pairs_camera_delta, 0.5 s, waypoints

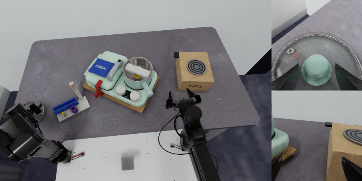R 222 5 832, -12 -79 60, 99 -14 1, 88. L -600 124 888, -57 -12 81, 67 -64 37, 53. Camera 865, -1 -50 -87

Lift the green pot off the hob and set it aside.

L: position x=+24 y=+4 z=-33 rotation rx=+0.7 ry=-0.1 rz=-0.1 grip=+3
